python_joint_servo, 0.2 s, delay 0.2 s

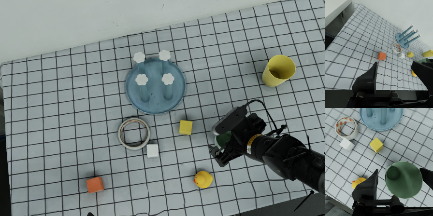R joints 26 88 -36 -2 15 1, 289 -161 71, 39 17 -90, 42 -91 1, 99. L joints -5 28 -11 -20 27 -10, 184 241 150, 74 -25 -63, 7 -90 44, 89. Camera 202 20 778, 28 -5 -96, -27 -96 -3
right.servo_j([0.452, 1.536, -0.634, -0.028, 0.268, 0.015])
right.gripper.move(0.099)
left.servo_j([-0.093, 0.487, -0.185, -0.344, 0.466, -0.180])
left.gripper.move(0.089)

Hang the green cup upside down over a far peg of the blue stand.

right.servo_j([0.453, 1.542, -0.624, -0.059, 0.263, 0.032])
right.gripper.move(0.083)
left.servo_j([-0.197, 0.774, -0.499, -0.549, 0.654, -0.627])
